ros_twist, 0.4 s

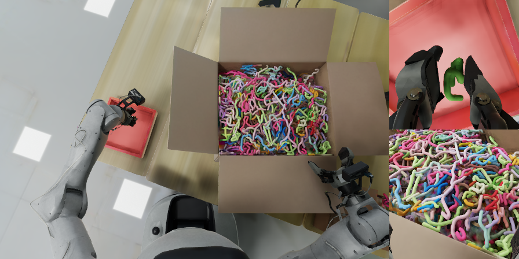R 356 -447 334, 89 37 -26, 38 -92 -1, 121. L 524 277 100, 19 -17 -97, -69 -72 -1, 20. Camera 295 6 1123, 17 -1 -99, 1 -100 1

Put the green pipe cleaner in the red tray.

right_twist: {linear: {x: 0.000, y: 0.000, z: 0.000}, angular: {x: 0.00, y: 0.00, z: 0.00}}
right_gripper: {position: 0.121}
left_twist: {linear: {x: -0.001, y: 0.001, z: -0.053}, angular: {x: 0.00, y: 0.00, z: 0.00}}
left_gripper: {position: 0.000}
